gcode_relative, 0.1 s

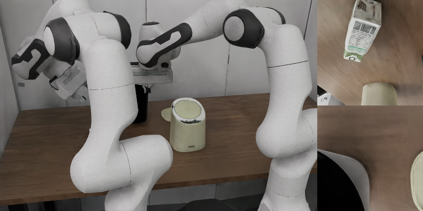R 597 29 133, 1 5 -100, -12 -99 -5, 2. L 513 287 190, -37 -67 -64, 90 -44 -5, 78. Camera -704 366 782, 84 -25 -47, -28 -96 0

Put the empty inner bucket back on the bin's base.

T1 G91 G1 X-0.7 Y-19.2 Z4.2 A0.0 B0.0 C0.0 S0.0
T2 G91 G1 X-14.1 Y-22.9 Z-2.9 A1.9 B-0.7 C2.4 S77.6
